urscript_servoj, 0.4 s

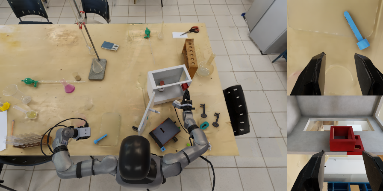R joints -56 -68 71 17 7 15 -33, 440 -289 158, 100 -5 1, -1 1 100, 49. L joints -106 118 -124 15 -34 -35 -65, 189 322 102, 21 -41 -89, -98 -10 -19, 37. Camera -12 -25 1024, 44 1 -90, 0 -100 -1
servoj([-0.9709, -1.1852, 1.2353, 0.3013, 0.1278, 0.2624, -0.5748]) # right
rq_move(98) # right
servoj([-1.8418, 2.0550, -2.1568, 0.2692, -0.5970, -0.6101, -1.1329]) # left
rq_move(137) # left

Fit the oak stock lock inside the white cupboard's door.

servoj([-0.9841, -1.7021, 1.2765, -0.0707, 0.2025, 0.0603, -0.0972]) # right
rq_move(94) # right
servoj([-0.9716, 1.7332, -2.5871, 0.5413, -1.7835, -1.3235, -1.0849]) # left
rq_move(135) # left
